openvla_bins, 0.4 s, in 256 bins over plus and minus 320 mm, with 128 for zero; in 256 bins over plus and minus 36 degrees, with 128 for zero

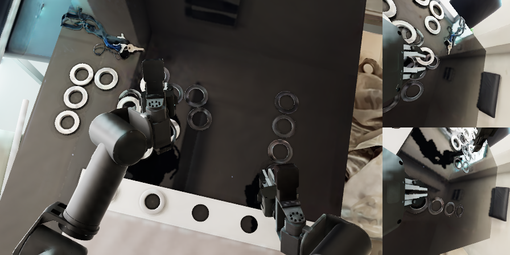R 196 126 933, -8 -45 89, 99 -13 3, 10. L -85 -102 974, -4 -46 89, 100 -5 2, 29. Camera 968, 0 -25 -97

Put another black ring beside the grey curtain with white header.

128 128 128 128 128 128 0 128 128 128 129 127 128 71
